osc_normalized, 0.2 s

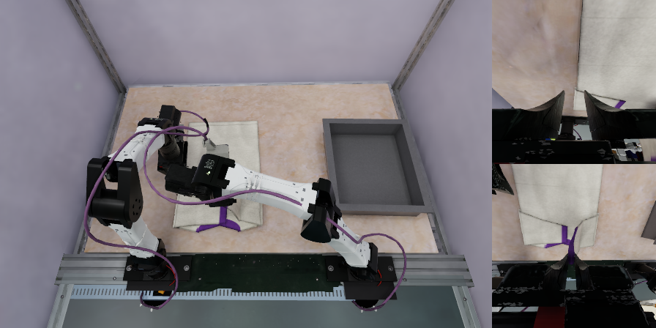R 162 95 172, 49 -5 -87, 3 -100 8, 11. L 301 275 63, 15 5 -99, 4 -100 -5, 41. Camera -173 7 947, 50 3 -87, 1 -100 -3

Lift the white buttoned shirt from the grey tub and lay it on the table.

[-0.011, 0.145, -0.171, 0.062, -0.031, 0.002, 1.00, 0.002, 0.003, 0.003, 0.004, -0.004, 0.002, 0.08]
